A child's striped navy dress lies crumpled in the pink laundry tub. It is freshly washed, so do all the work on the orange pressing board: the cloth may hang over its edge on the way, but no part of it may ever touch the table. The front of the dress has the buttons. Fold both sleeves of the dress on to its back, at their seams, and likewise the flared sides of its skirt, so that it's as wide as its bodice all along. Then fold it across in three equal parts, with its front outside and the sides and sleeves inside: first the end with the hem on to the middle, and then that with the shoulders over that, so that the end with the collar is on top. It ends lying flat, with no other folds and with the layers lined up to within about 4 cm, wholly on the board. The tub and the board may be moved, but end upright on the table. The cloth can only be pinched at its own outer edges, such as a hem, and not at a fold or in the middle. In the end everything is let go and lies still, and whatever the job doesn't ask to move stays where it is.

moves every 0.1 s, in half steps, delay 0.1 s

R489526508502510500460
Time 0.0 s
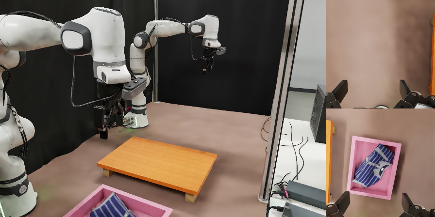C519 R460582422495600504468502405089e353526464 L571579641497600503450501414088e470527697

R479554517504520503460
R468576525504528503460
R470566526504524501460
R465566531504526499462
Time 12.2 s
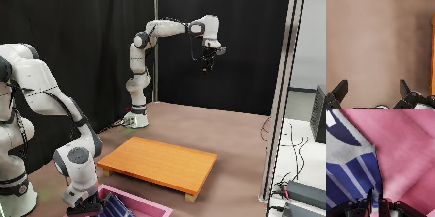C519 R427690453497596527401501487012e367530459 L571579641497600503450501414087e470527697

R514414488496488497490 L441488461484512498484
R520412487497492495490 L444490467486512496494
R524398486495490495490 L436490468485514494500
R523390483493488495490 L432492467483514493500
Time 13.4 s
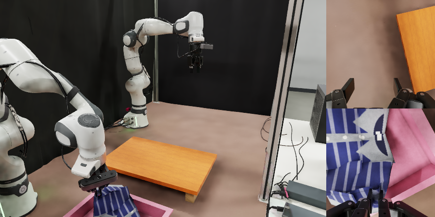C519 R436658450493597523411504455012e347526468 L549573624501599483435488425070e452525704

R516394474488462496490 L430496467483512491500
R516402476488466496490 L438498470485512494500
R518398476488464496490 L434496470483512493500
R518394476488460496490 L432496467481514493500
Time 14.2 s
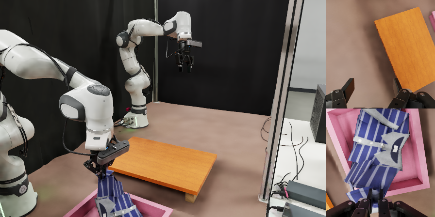C519 R442635447490598515433504426012e341525471 L533570613503595469427482435070e440526710

R513398480486462496490 L436494468483512491500
R511392481486460496490 L434494468481512491500
R509406483486466498490 L445496473485510492500
R508400485484464498490 L440496471483510489500
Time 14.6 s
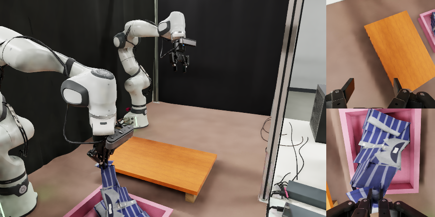C519 R445624446490599510448503414012e340525472 L524568607504593462422480440070e435527713

R506394485484460498490 L436494468483510489500
R504410486484468498490 L447496476485508492500
R504402488484464498490 L443496473485510490500
R502396488482460499490 L440494471483510489500
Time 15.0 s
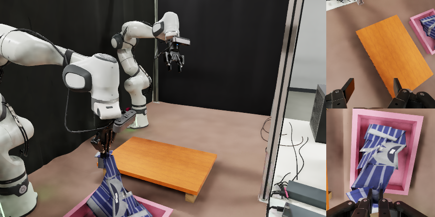C519 R447613445490599504465500406012e338525472 L517567602506590457419479445070e431529717

R500412490484468500490 L451496476485508492500
R502404490482466497490 L443496473483508489500
R503396490482460497490 L442494471483510489500
R502412490484468498490 L451498476485508490500
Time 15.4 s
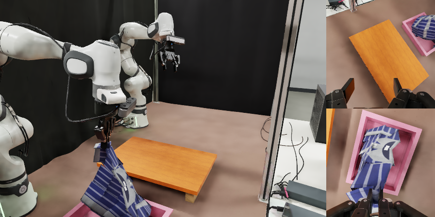C519 R448603445490599498483496402012e337525472 L510565597508587451416479450070e427530720

R503402492482466497490 L445496475485508490500
R503396492482462497490 L442494471483510489500
R501410492482468497490 L451496478485508492500
R501402492482466497490 L445496475485508492500
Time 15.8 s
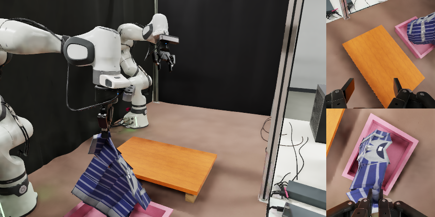C519 R449592445491599492501492400012e337525473 L502564592509583445413480456070e424532723

R501394492480462497490 L444494471483510489500
R501410492482468497490 L453496477485508492500
R503402494482466497490 L447494474485508490500
R503394494480462497490 L444494471483510489500
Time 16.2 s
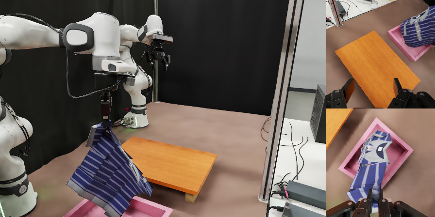C519 R450582445494599486519488403012e336526473 L495562587510579440410481461070e423533725

R501410494482470497490 L453494479485508492500
R500402500482466497490 L447494476485508490500
R499396504480460499490 L445492473483508489500
R496386512478454499490 L438490468482508487500
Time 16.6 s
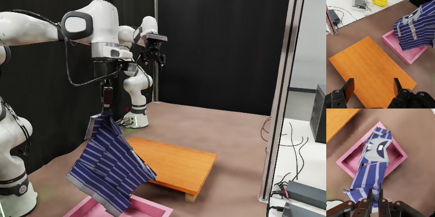C519 R451572446497598481537483408012e336526473 L488561582510575434408483466070e421534727

R493378519478452499490 L434492466482510487500
R488380528478450501490 L436492468484508487500
R483380532478450501490 L438492470484508485500
R480384535478450501490 L440492471484506485500
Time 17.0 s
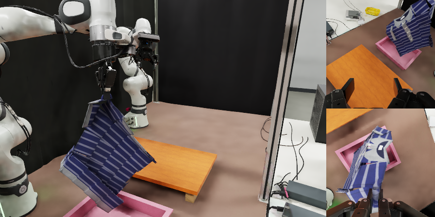C519 R451559450502597475559478422012e335526473 L479559576511569428405486472070e420535729

R480384537476450500490 L440492469484506485500
R480384537476450500490 L442492471484506487500
R480384537476450500490 L442490471484506487500
R480384537478450501490 L444490469484508487500
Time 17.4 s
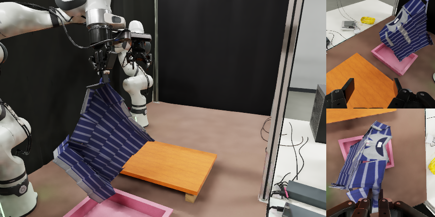C519 R449546456508595468578475443012e334526473 L470557570513563423403491476070e419536729

R480384535478450501490 L442490469484508487500
R483390534480454499490 L446492467484508487500
R485400530480460499490 L452494470485506490500
R488412524482466497490 L462498474487504492500
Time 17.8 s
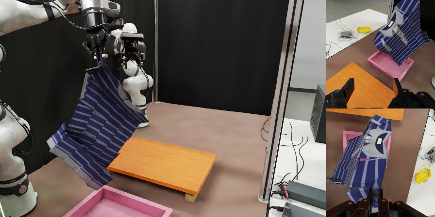C519 R446533463515592464591473468012e334526474 L461555565514556418402496480070e419536729

R492432515486478498490 L476500484493504495500
R494440511488484498490 L482500487493502495500
R497446508488486496490 L483498489494502497500
R499448508488488496490 L481498489492502497500
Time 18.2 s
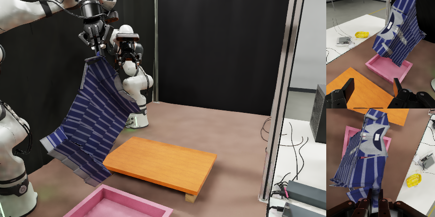C519 R445526466519591463595473482012e334526474 L457555562514552416402498482070e419536728

R497450508490490497490 L481498489494502497500
R495450507490490497490 L483498489494502497500
R495452507491492495490 L485498490494502497500
R495452505491492495490 L485498490494502497500
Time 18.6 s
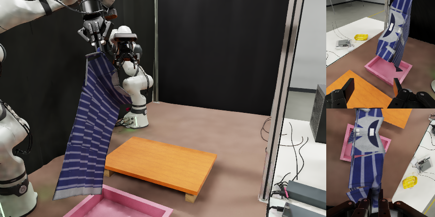C519 R445523468521590463596474490012e336526474 L455554561514550415401500483070e418536728

R493452507491492495490 L485498490
R493458503493496495490 L489498492
R494464501493498495490 L493498495
R494468497493502495490 L496498497
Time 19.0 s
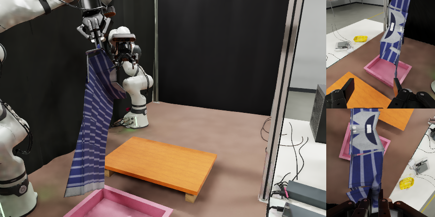C519 R445521469522590463596474495012e336526474 L453554560514549414401501484070e418536727

R496470497493502493490 L496496497
R496472497493504493490 L498498498
R496472497493504493490
R496476499495502493490
